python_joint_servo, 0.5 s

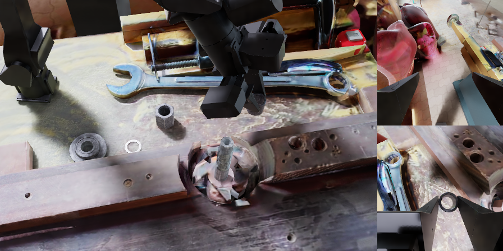R joints -3 96 63 -23 8 12, 416 -279 88, 54 -18 -82, -31 -95 0, 26. L joints -1 70 74 -44 -1 0, 355 227 270, 76 0 -65, 0 -100 0, 86. Camera 327 -672 614, -3 53 -85, 100 8 1
right.servo_j([-0.058, 1.680, 1.094, -0.397, 0.146, 0.212])
right.gripper.move(0.026)
left.servo_j([-0.020, 1.227, 1.288, -0.764, -0.013, -0.007])
left.gripper.move(0.086)

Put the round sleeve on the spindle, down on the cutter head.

right.servo_j([-0.283, 1.556, 1.337, -0.751, 0.076, 0.112])
right.gripper.move(0.018)
